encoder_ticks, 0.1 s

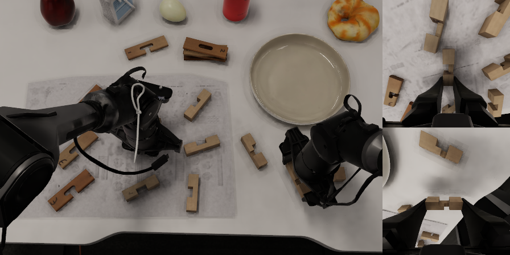R joints 30 99 -45 2 39 92, 229 -174 47, -2 3 -100, -91 -42 0, 69. L joints -37 113 -63 3 42 -22, 284 117 17, -1 0 -100, -23 -97 0, 18. Camera -1 26 859, 37 0 -93, 4 -100 1
2387,3170,1539,2072,2487,3100,69,1626,3338,1336,2079,2527,1796,18

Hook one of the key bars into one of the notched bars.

2387,3170,1539,2072,2487,3100,57,1623,3330,1331,2078,2539,1794,8
